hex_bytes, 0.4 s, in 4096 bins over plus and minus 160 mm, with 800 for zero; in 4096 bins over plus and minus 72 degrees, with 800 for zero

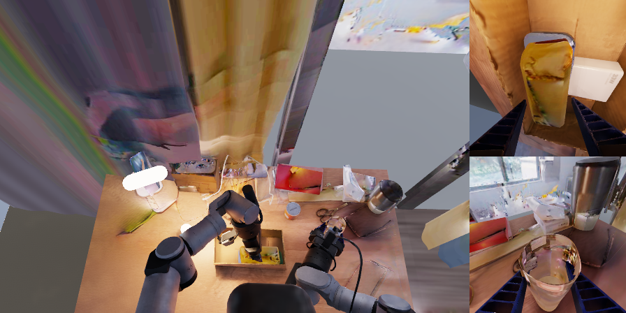R 373 1250 353, 50 31 81, 85 0 -53, 51. L 93 1268 261, 25 91 -32, 3 33 94, 67. Camera 1328, 0 89 46, 100 0 0

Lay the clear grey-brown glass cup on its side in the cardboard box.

B9F7EE6C87FF7FC807E4A77775C5FF800800800598
